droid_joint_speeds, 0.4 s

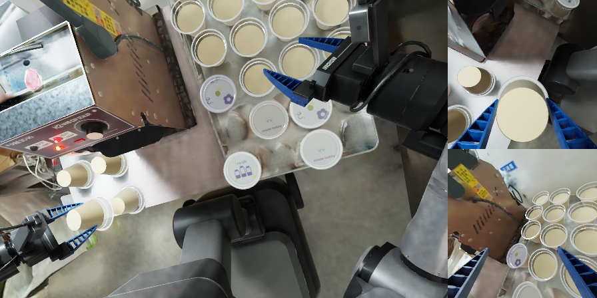R joints 10 -36 -39 -102 78 -79 56, 345 -339 259, 65 64 -40, 42 -75 -51, 101. L joints 34 54 18 -133 -89 -72 -37, 166 242 173, 14 -60 -79, -88 -44 18, 70. Camera 227 -278 719, 0 21 -98, -30 -93 -20

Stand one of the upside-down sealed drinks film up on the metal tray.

[0.40, 0.16, 0.18, 0.10, -0.74, -0.14, -0.07, 0.00, -0.61, -0.09, -0.72, 0.22, 0.48, 0.10, 0.01, 0.72]
